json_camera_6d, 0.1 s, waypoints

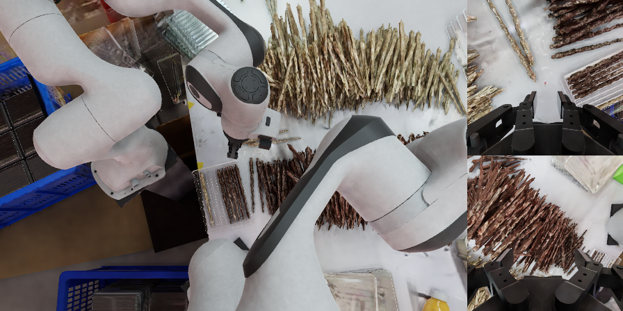R 279 61 686, 1 22 98, -77 62 -13, 85. L 2 -33 935, -8 28 96, -19 94 -29, 29. Camera 994, 0 -19 -98
{"right": {"position": [0.279, 0.061, 0.686], "rotation": [0.637, 0.751, -0.174, -0.771, 0.623, -0.133], "gripper": 0.085}, "left": {"position": [0.002, -0.033, 0.935], "rotation": [0.979, 0.201, 0.024, -0.186, 0.938, -0.292], "gripper": 0.029}}

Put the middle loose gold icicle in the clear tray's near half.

{"right": {"position": [0.279, 0.061, 0.686], "rotation": [0.637, 0.751, -0.174, -0.771, 0.623, -0.133], "gripper": 0.085}, "left": {"position": [0.017, -0.037, 0.966], "rotation": [0.987, -0.152, 0.059, 0.161, 0.963, -0.214], "gripper": 0.029}}
